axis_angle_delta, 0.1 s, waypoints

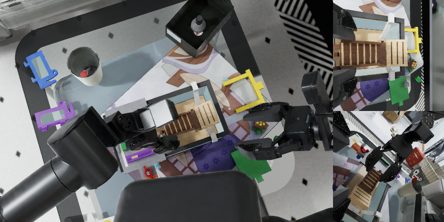R 220 -184 265, 32 79 -52, 64 -58 -50, 74. L 297 -54 151, 0 -56 -83, -100 0 0, 48. Camera 130 16 1174, 20 -7 -98, -33 -94 0

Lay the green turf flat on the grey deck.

right position: 0.0 0.0 -0.1; rotation: -0.73 -0.67 0.17 0.1; gripper: 7.4
left position: -0.1 -0.2 -1.0; rotation: -0.46 0.82 -0.33 0.1; gripper: 0.3
